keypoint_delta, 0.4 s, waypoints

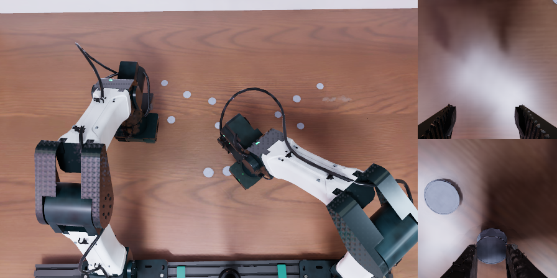R 69 880 222, -8 99 8, 77 1 64, 24. L -202 852 307, 0 100 -2, 100 0 -7, 38. Camera 906, -4 94 33, 100 4 0

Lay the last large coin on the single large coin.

R498510501513500505495499490 L501500499504500500495500501
